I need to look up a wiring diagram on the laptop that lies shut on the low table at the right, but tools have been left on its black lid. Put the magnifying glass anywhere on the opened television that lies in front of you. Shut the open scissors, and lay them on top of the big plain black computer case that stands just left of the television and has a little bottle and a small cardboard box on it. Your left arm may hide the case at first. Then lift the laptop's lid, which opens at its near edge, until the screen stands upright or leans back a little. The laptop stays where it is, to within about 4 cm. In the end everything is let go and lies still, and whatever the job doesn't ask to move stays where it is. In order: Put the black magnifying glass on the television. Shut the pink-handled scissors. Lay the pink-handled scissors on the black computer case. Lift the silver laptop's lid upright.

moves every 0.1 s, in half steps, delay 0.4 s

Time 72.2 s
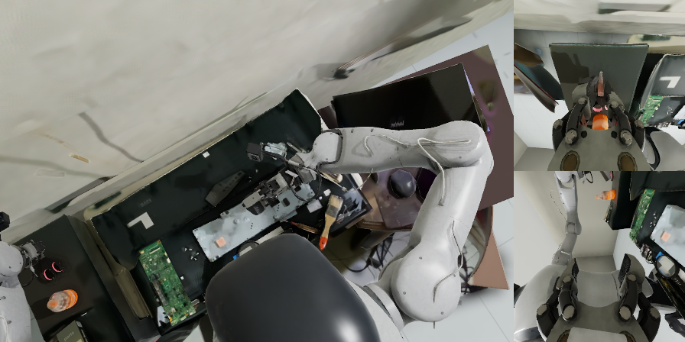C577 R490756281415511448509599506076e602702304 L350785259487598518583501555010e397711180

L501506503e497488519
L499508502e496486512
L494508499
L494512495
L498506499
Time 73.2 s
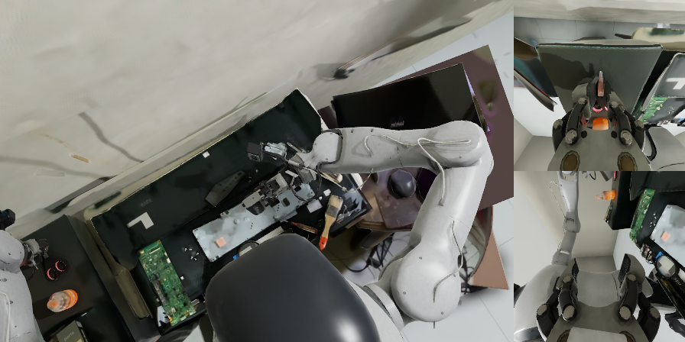C577 R490756281415511448509599506076e602702304 L350791259491599510583502555010e397712189

L502502501499500497526
L500502500499500497526
L500498500500498500520
L499496502
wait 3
L498478499
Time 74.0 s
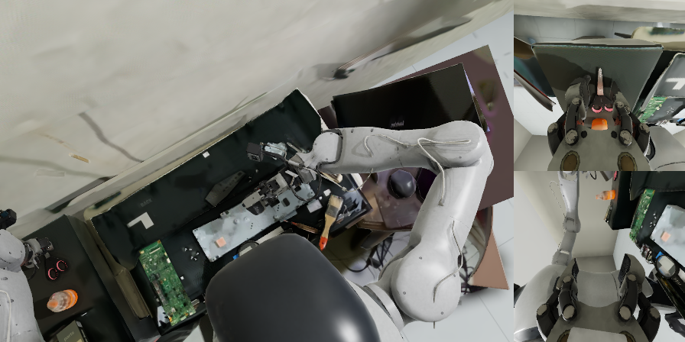C577 R490756281415511448509599506076e602702304 L351792259492599509583501556034e398712189

L498456499
L498430504
L500416504
L498426504
L498444504e492464494
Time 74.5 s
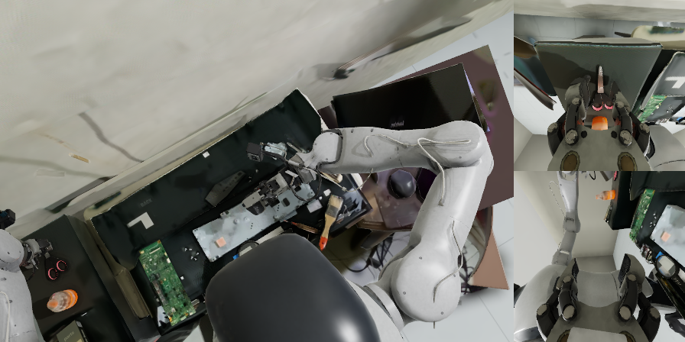C577 R490756281415511448509599506076e602702304 L351791259493599509583501556034e398711189

L501472503e495474497
L496490498
L499500497
hold
hold
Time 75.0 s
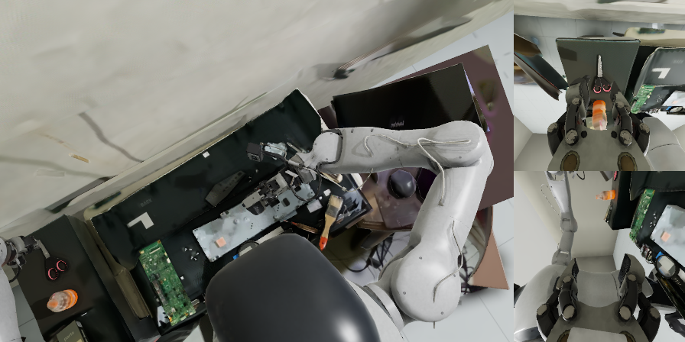C577 R490756281415511448509599506076e602702304 L351773260493599509583501556034e396704186

hold
R509508522499508497500e508500497
R537536582493528492500e528502485
R591574658488554483500e556502470
R665612715486578475500e579502450
R748630737486594470500e593502431
R677584641492560480500e560502452
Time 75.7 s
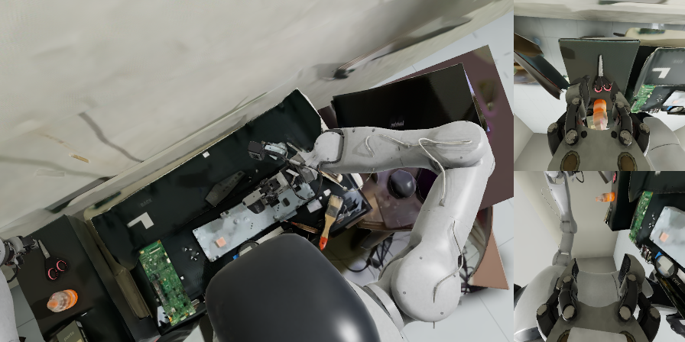C577 R492757285413511452510599504076e604702303 L350773259492599509583501556034e395703186

R725582618493564479500e560500443
R830588627493590474500e575500419
R765574583497566476500e558500435
R769554531498560477500e549500433
R830540512502574474500e550498420
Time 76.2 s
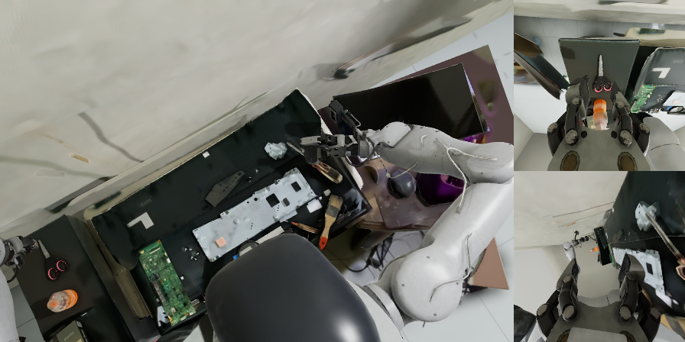C577 R531779330404525509524596483076e620702291 L350773259492599509583501556034e395703186

R764540488497554476500e538496438
R713524455497540479500e530498441
R700496467505542482500e526500444
R680502454500536482500e521498450
R574502473499514493500e509498478
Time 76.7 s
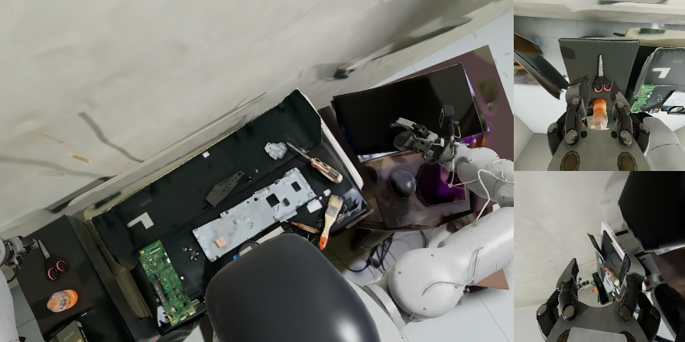C577 R605795347435543562525590464076e634702274 L350773259492599509583501556034e395703186

R513500493
hold
hold
hold
hold
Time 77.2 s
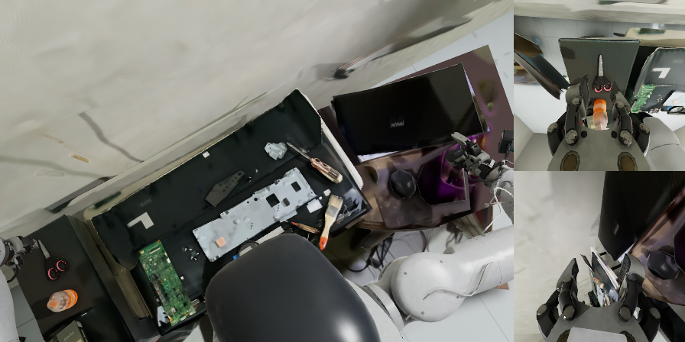C577 R639796340457549576526587458076e638702264 L350773259492599509583501556034e395703186

R501530503502508501494
R502560505505518503494
R494546508506512501500e501550476
R490548515509516505491e499568457
R496560516511522505491
R498568513512526508494
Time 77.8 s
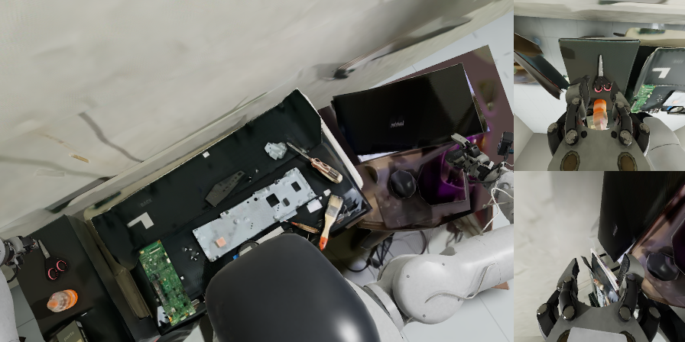C577 R640798340459549577525587458074e638703265 L350773259492599509583501556034e395703186

R495542511508516506500
R497544510506516505491
R503558513508520502491
R496574507509524505495
R495544506504514504500
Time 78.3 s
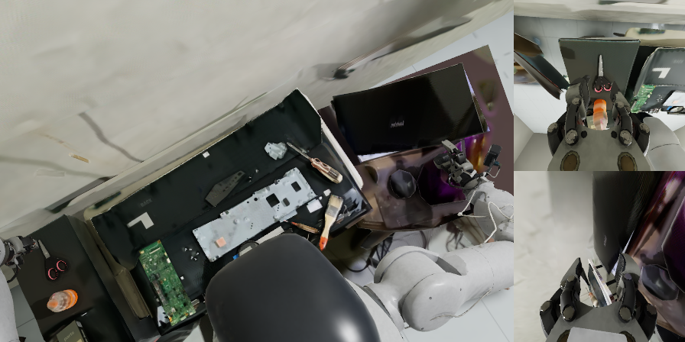C577 R640814342471543586517590460062e636722255 L350773259492599509583501556034e395703186

R491532522504510504500
R494534538505512503500
R486526540504510502500
R485508539
R491494536
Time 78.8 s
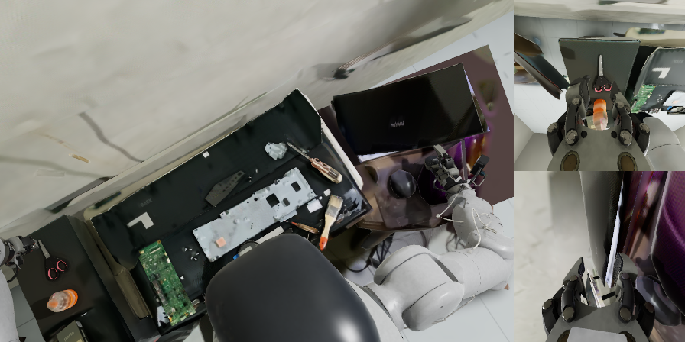C577 R640826344483538591509592463054e627738254 L350773259492599509583501556034e395703186

R491490531
R494480521
R497468514
R497452510502500501500
R498442513
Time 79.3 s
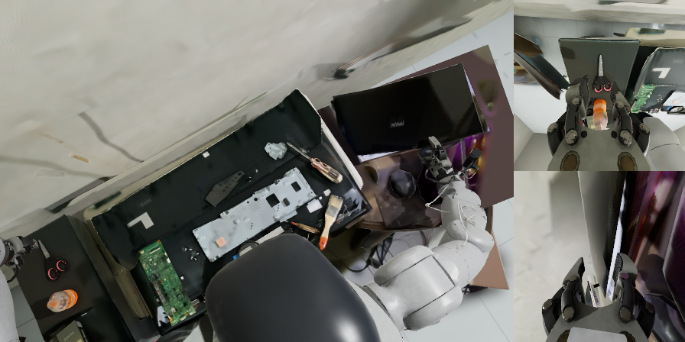C577 R638830353487537592507593464054e619745259 L350773259492599509583501556034e395703186

R496430516503500499500e551434483
R496420521e547426490
R495416527504502500500
R494418530503502499500
R489420535503502499500
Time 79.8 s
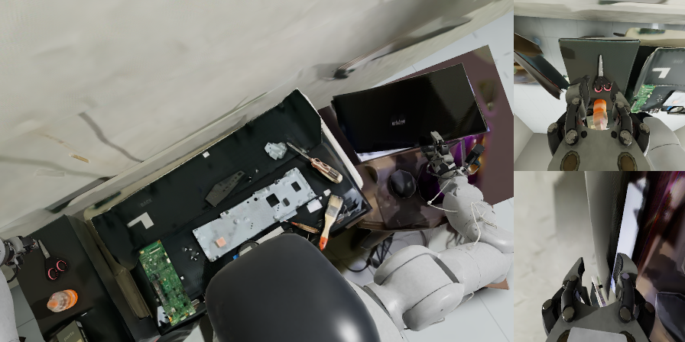C577 R637822355489538592506592462054e628735257 L350773259492599509583501556034e395703186

R487420538
R487424543503500499500
R486428545503502499500e505442525
R483434547e505460507
R483436547503502499500
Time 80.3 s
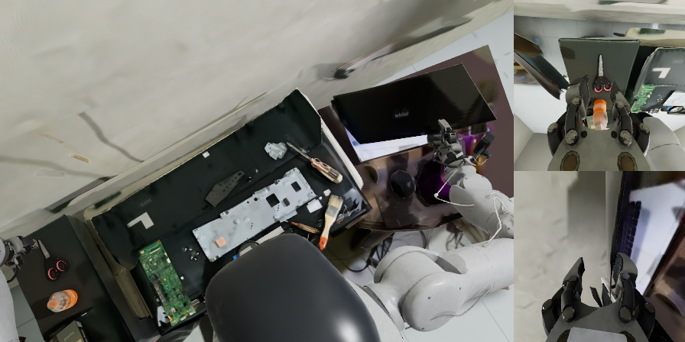C577 R636805359492538592504593462054e637717258 L350773259492599509583501556034e395703186

R485438553
R485440553504504502500
R483442556
R481444560504504502500
R481448564
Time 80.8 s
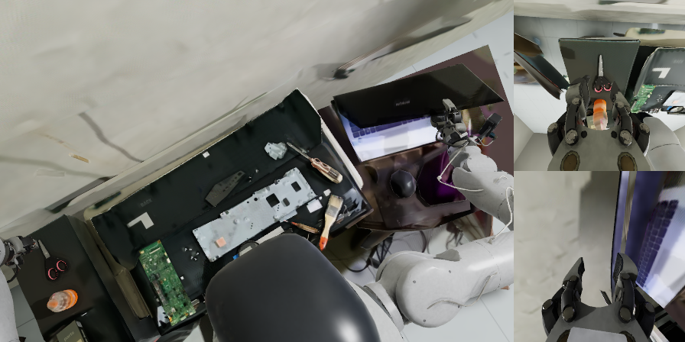C577 R634790370495538592504593462054e639705262 L350773259492599509583501556034e395703186

R477450567504502500500
R478454570504504500500
R475456572
R475462572503502499500
R474466574
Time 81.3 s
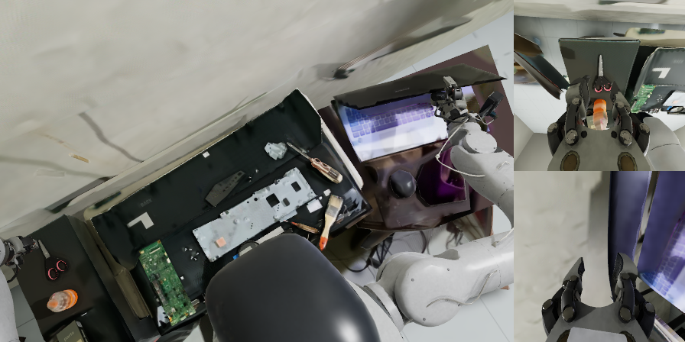C577 R631780381498538592503592462054e639704263 L350773259492599509583501556034e395703186

R474472574503502499500
R474476574503502499500
R471482575501502498500
R472488573
R478492547
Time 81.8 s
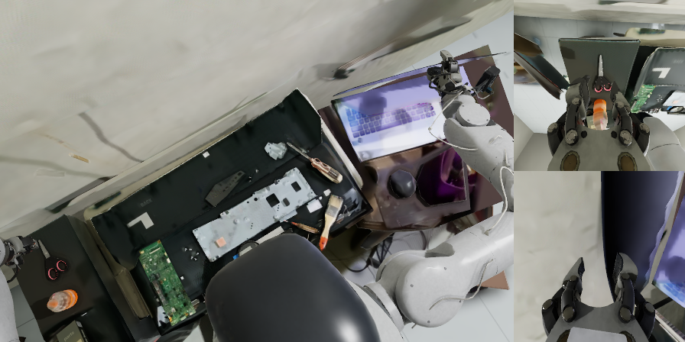C577 R627771399502537593500593463054e632701276 L350773259492599509583501556034e395703186

R480496539502500496500
R484500541
R479500541
R485500530
R487500525500500500500
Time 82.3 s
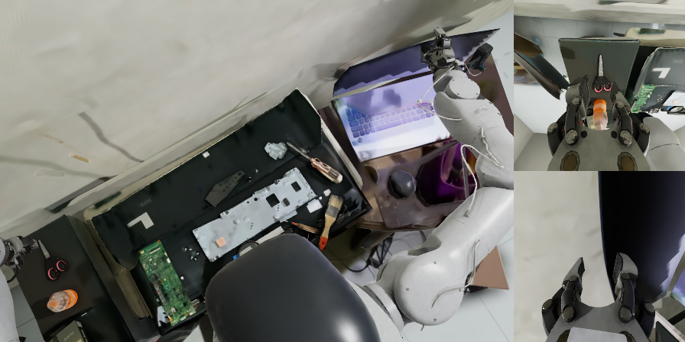C577 R623769414505537593500593463054e621699291 L350773259492599509583501556034e395703186

R489502521
R488500519
R489500517
R489500517
R489500517
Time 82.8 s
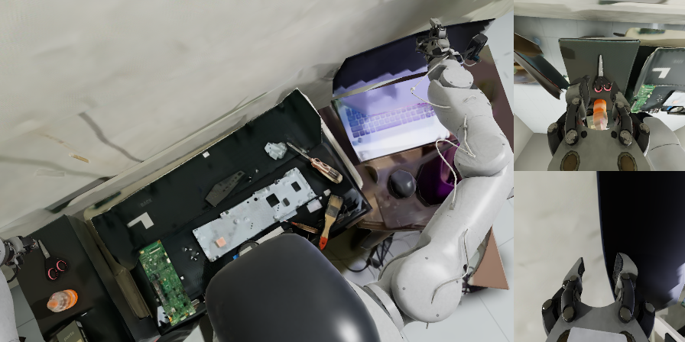C577 R621769422506537593499593463054e614702297 L350773259492599509583501556034e395703186

R489502517500500500500
R490500511
R491500504
R495500502
R495500502
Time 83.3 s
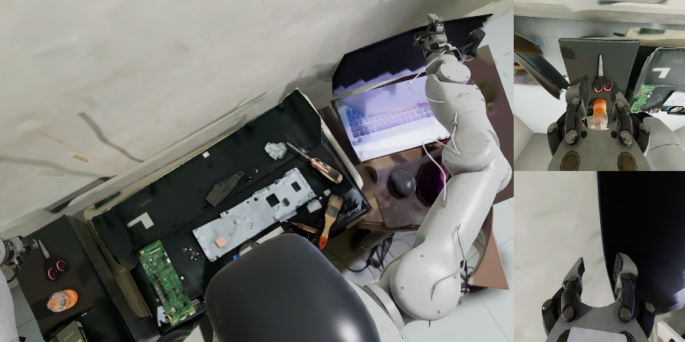C577 R620769425506537593499593463054e610704300 L350773259492599509583501556034e395703186

R495500502
R495500502
R496498503
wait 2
R503482486
R506466470
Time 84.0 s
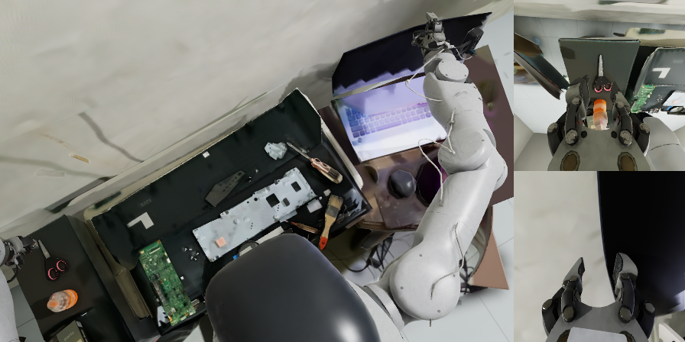C577 R619770426506537593500593463054e609705300 L350773259492599509583501556034e395703186

R522442453
R527430442
R523438451502504505500
R517450462504504506500
R510474480503502504500
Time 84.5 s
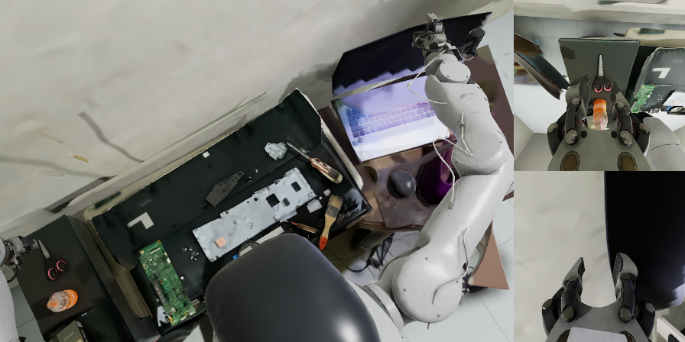C577 R618765422505537593502593463054e614701296 L350773259492599509583501556034e395703186

R508488493502504505500
hold
hold
R503502499
R503502499
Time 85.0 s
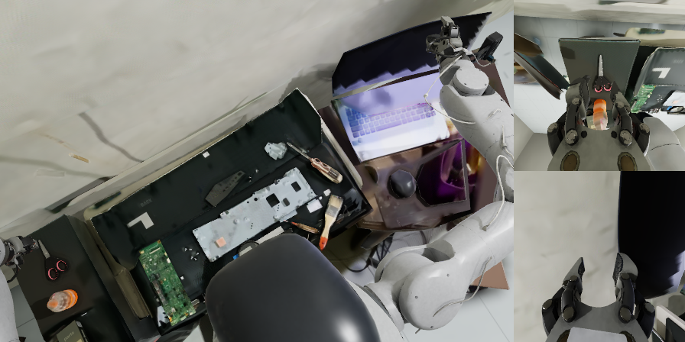C577 R622755413506537593500593463054e629698282 L350773259492599509583501556034e395703186

hold
hold
hold
hold
hold
